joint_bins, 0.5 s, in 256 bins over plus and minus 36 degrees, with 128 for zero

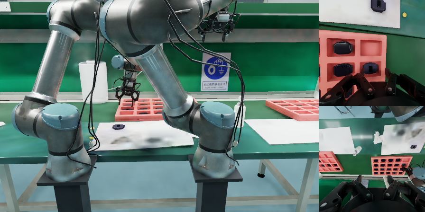R joints 45 -127 110 -94 -71 -41, 368 -322 435, 48 -2 -88, 1 100 -2, 87. L joints 61 -59 94 -120 -81 -31, 624 119 44, -1 19 -98, -4 98 19, 72. Camera -734 -36 503, 95 -3 -33, -4 -100 0

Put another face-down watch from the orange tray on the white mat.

128 128 128 128 128 128 254 128 131 130 123 128 128 210
